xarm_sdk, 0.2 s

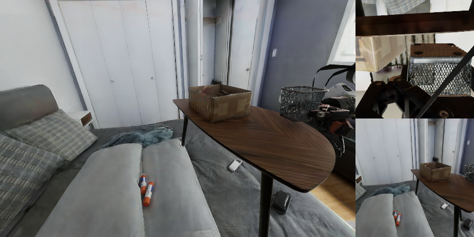R 445 -119 59, 24 97 0, -97 24 4, 78. Camera 130 441 257, 87 -27 -41, -31 -95 -4
arm.set_servo_cartesian([444.7, -119.3, 58.9, 94.7, 87.4, 170.9])
arm.set_gripper_position(751)

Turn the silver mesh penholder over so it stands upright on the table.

arm.set_servo_cartesian([450.9, -123.5, 35.7, 124.8, 90.0, 202.7])
arm.set_gripper_position(483)
